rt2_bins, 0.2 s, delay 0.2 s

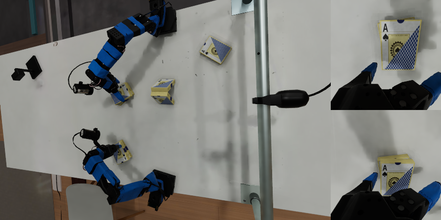R 180 -79 56, 8 9 -99, -48 88 4, 84. L 197 186 58, -3 2 -100, 89 45 -2, 84. Camera -251 -32 645, 36 7 -93, -93 -1 -36

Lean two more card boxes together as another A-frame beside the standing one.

0 128 129 129 131 125 126 65 128 128 128 128 129 129 65
